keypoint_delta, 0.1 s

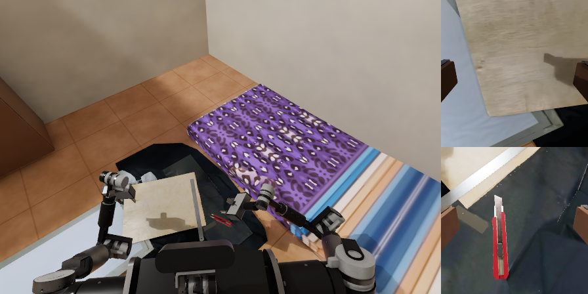R 12 1142 467, -56 76 32, 49 -1 87, 74. L -562 1130 492, -2 100 1, 100 2 9, 74. Camera 1352, -1 79 62, 100 2 0

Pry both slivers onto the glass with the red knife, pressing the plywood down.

R487512489501501488491502493
